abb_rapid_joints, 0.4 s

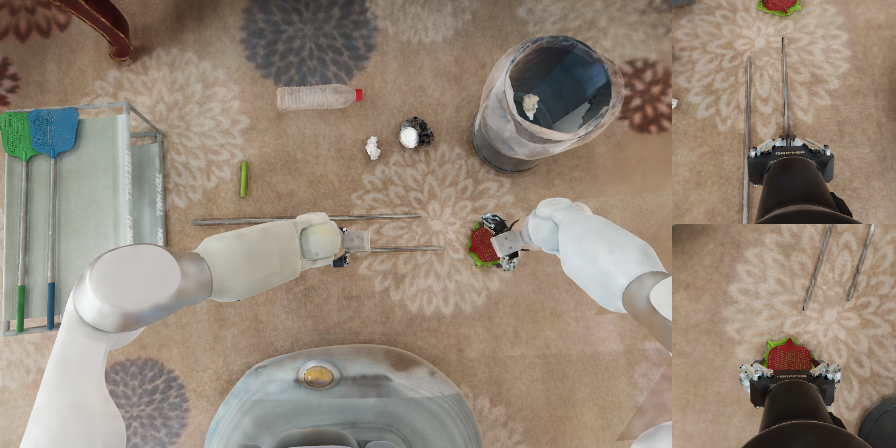R joints 2 48 -101 49 17 17 -28, 387 -432 6, -3 9 -100, 95 31 0, 97. L joints -2 -86 94 -56 -57 23 16, 390 -80 10, 0 -26 -97, -100 2 0, 5. Camera 309 -32 1063, 14 -2 -99, -4 -100 1
T_ROB_R: MoveAbsJ [2.3,47.9,-101.2,49.0,16.6,16.5,-27.9], vmax, fine, tool0;
T_ROB_R: g_MoveTo 97.3;
T_ROB_L: MoveAbsJ [-1.8,-85.7,94.1,-55.8,-56.5,22.6,16.0], vmax, fine, tool0;
T_ROB_L: g_MoveTo 5.1;

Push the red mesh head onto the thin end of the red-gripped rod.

T_ROB_R: MoveAbsJ [2.7,47.5,-101.2,49.9,16.5,15.8,-27.6], vmax, fine, tool0;
T_ROB_R: g_MoveTo 81.0;
T_ROB_L: MoveAbsJ [-3.0,-82.4,93.5,-59.9,-56.7,19.6,15.5], vmax, fine, tool0;
T_ROB_L: g_MoveTo 0.0;
